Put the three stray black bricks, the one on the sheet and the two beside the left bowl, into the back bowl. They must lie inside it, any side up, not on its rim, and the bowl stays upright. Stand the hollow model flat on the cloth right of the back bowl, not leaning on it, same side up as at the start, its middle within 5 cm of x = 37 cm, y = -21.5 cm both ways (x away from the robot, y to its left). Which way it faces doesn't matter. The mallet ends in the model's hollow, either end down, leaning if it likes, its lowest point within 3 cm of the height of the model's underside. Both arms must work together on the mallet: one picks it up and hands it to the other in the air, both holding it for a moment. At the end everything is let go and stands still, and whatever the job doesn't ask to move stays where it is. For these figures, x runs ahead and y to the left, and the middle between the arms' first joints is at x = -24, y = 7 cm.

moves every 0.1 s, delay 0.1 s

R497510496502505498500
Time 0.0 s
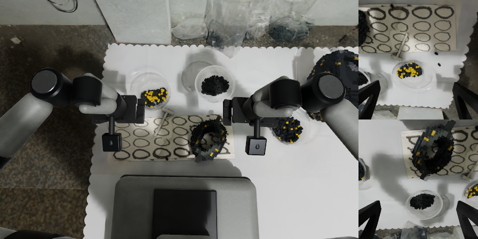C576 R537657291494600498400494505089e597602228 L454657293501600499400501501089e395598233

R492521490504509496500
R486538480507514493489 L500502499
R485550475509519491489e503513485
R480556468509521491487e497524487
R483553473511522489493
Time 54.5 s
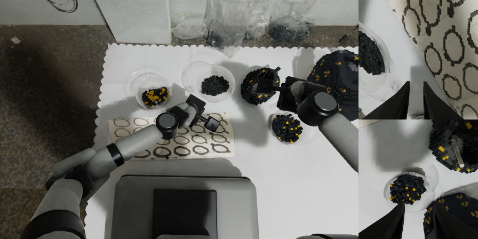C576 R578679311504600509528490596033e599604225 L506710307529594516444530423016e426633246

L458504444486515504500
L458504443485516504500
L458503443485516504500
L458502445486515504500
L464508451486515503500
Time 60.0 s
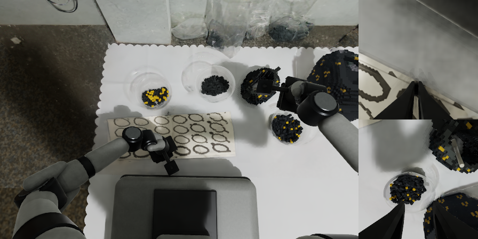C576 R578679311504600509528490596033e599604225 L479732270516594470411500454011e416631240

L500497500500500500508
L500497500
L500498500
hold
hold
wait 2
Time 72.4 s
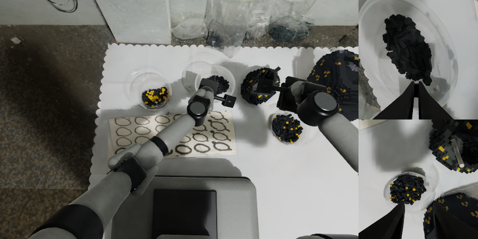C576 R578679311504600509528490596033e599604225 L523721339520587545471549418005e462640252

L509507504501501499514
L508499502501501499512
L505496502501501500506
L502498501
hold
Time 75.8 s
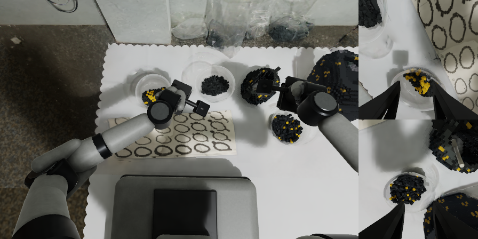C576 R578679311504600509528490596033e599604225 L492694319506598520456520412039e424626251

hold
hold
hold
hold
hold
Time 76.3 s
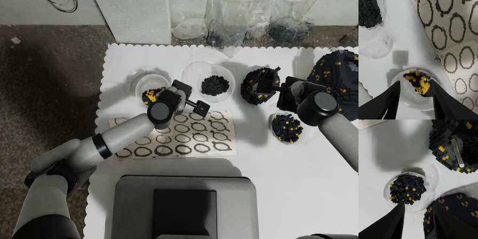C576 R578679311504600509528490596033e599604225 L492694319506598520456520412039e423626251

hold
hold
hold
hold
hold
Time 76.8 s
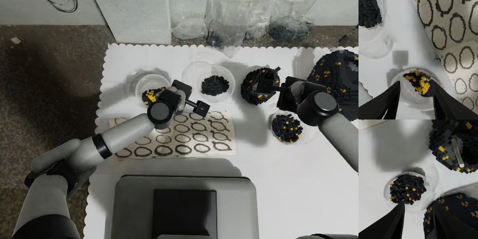C576 R578679311504600509528490596033e599604225 L492694319506598520456520412039e423626251

done
